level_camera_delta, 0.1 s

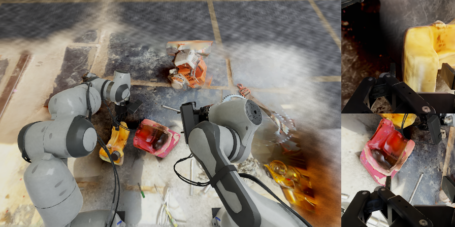R 51 698 337, -50 81 31, -17 -44 88, 76. L -288 1012 461, -16 86 -49, -26 -51 -82, 71. Camera 1071, 1 88 48, 100 -1 0

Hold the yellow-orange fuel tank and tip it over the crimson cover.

R483498499500500500499 L498501498500500500459
